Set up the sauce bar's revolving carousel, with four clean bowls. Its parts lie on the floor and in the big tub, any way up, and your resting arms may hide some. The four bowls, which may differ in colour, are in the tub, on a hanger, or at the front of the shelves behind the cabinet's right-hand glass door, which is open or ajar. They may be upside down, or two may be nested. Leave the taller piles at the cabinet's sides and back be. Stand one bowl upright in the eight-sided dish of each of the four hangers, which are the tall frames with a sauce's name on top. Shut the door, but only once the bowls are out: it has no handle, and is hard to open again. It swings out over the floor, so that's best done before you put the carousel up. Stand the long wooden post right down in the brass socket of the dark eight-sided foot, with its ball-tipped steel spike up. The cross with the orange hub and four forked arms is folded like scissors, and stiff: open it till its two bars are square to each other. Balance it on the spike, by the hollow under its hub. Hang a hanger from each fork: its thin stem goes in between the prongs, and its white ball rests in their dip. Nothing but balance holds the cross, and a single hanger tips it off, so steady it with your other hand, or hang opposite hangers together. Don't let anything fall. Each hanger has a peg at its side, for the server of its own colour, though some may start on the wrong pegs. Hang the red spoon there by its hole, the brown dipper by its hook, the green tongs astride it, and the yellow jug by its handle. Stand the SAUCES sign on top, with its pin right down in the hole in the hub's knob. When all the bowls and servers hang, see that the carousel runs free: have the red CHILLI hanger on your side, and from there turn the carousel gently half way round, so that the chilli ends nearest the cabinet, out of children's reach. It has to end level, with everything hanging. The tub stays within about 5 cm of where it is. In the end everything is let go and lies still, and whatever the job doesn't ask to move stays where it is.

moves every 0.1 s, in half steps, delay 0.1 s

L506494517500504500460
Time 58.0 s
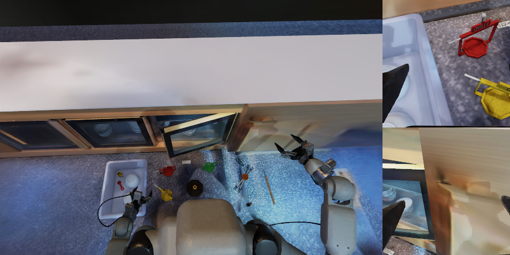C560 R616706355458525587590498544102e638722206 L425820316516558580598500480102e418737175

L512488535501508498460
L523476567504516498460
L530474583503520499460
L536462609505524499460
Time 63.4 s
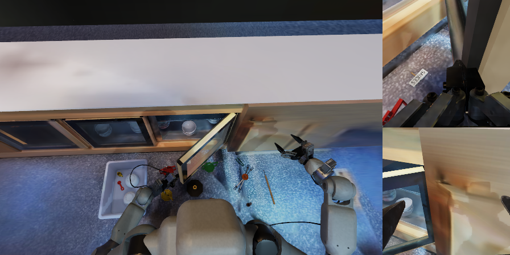C560 R616706355458525587590498544102e638722206 L488810335566551556565500424000e400754213

L520496477
L520500477
L524500475501502498500
L521498480
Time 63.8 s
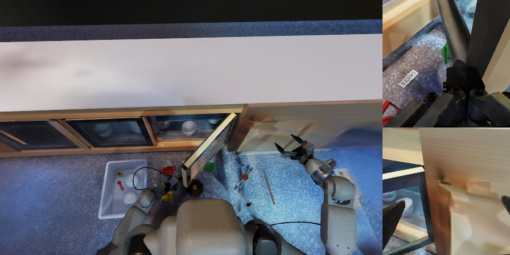C560 R616706355458525587590498544102e638722206 L492810331567551555563500423000e401753211

L516498484
L515496486498502499500
L514498485
L513496486
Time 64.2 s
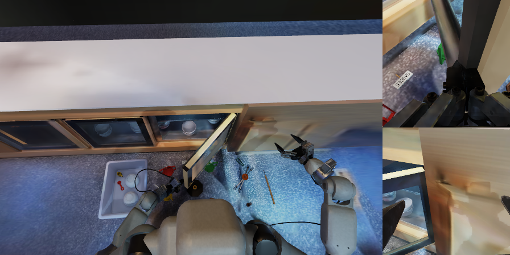C560 R616706355458525587590498544102e638722206 L495810328567551554563500422000e401753210

L514498485500502500500
L511498490
L506498494
L502498497
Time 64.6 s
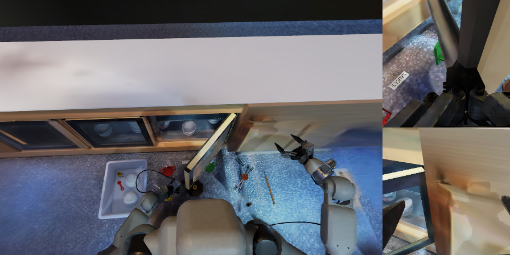C560 R616706355458525587590498544102e638722206 L496810326568551553562500421000e401753209

hold
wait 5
L484494504
L468490507
L449494516501502503500
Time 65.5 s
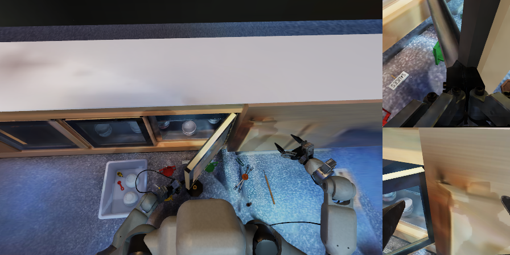C560 R616706355458525587590498544102e638722206 L495809326568550553562499421000e400752209

L440500520
L431522534498506508500
L432540541495512513500
L419558559493516517500
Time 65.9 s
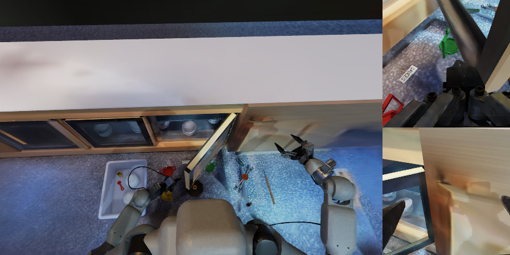C560 R616706355458525587590498544102e638722206 L484810330569553549558500418000e396749214

L411572566492518518500
L401578574491518520500
L401578574491518520500
L403576575492518521500
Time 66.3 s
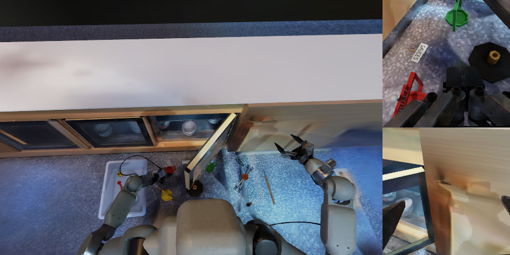C560 R616706355458525587590498544102e638722206 L468824341568564535545501410000e393751232

L407574573491518520500
L423560561491514516500
L433550556493510512500
L453536537495508509500
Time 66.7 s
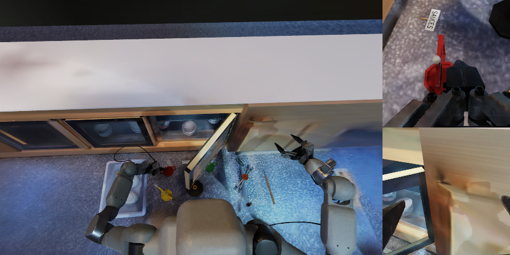C560 R616706355458525587590498544102e638722206 L452837353563574522532501405000e395754251

L466526526497504505500
L481514512
L493506505
hold
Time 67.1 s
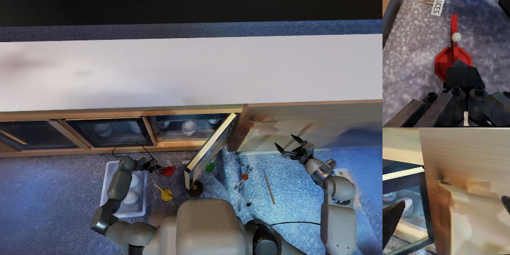C560 R616706355458525587590498544102e638722206 L446842357561577519529500404000e398754259

hold
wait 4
L512514503500500500536
L524528507499500502536
L531536506500500500528
